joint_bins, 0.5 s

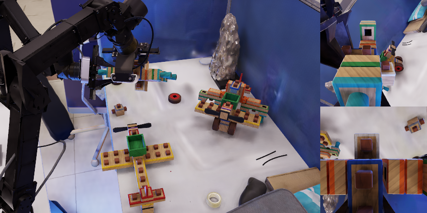R joints 26 111 125 -71 -5 155, 415 -73 273, 40 33 -86, -77 62 -13, 31. L joints -49 98 48 54 -19 58, 355 -46 237, 84 -54 3, -30 -52 -80, 31. Camera 161 -819 740, 31 71 -63, 92 -40 0

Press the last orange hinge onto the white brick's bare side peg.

126 128 130 132 135 128 0 128 129 128 128 128 127 0
